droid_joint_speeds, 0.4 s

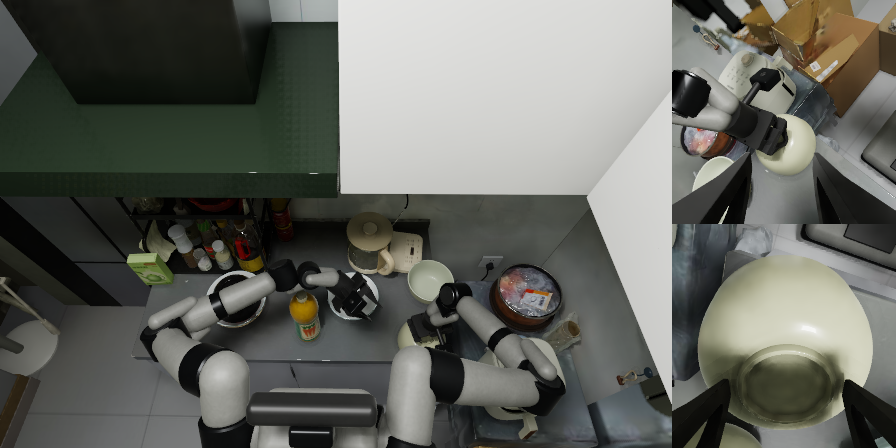R joints -20 72 -36 -115 -91 -67 -27, 318 -288 87, 0 1 -100, -28 96 1, 71. L joints -41 42 -55 -124 6 -7 -63, 292 -114 318, -37 -73 -57, -62 65 -44, 39. Camera -108 -43 1290, 56 2 -83, 1 -100 -2

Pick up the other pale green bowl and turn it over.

[-0.15, 0.17, -0.02, -0.13, 0.30, -0.03, -0.12, 0.20, 0.00, 0.00, 0.00, 0.00, 0.00, 0.00, 0.00, 0.55]
